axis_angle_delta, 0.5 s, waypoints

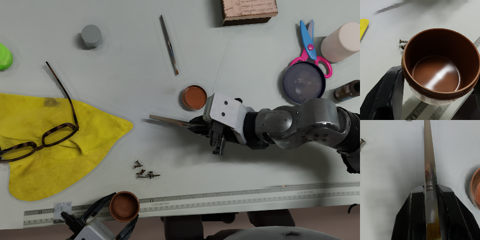R 231 117 38, 9 75 -66, 95 -26 -17, 9. L 86 244 54, 63 -62 -48, -70 -71 0, 48. Camera 150 200 698, 14 -8 -99, 0 -100 9

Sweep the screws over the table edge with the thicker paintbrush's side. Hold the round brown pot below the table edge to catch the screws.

right position: -4.4 3.3 -0.1; rotation: 0.06 0.08 1.00 21.6; gripper: 0.0
left position: -7.5 1.0 -0.8; rotation: -0.02 0.03 -1.00 8.9; gripper: 3.8
